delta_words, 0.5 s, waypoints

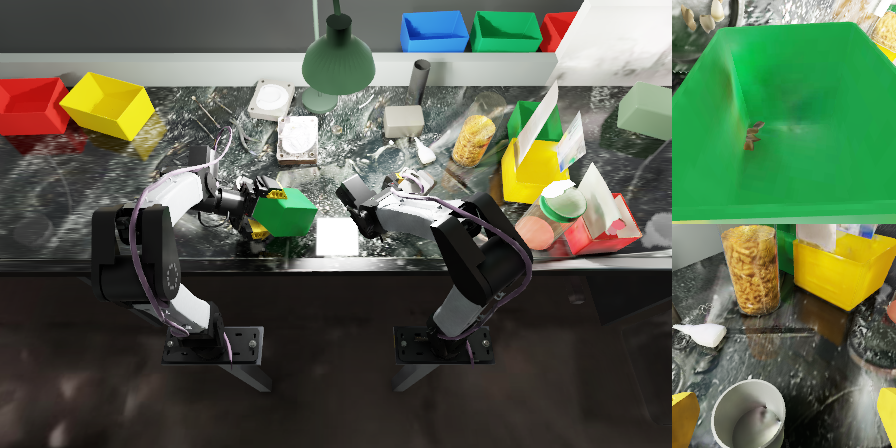R 198 771 491, 72 33 61, 64 1 -77, 94. L -136 778 450, 83 55 11, 40 -72 57, 80. Camera 890, 0 88 48, 100 0 0

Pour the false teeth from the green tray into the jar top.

R right 0 tipaway 0 open 1 L left 3 down 2 near 4 tipnear 7 cw 1 tipright 5 close 41
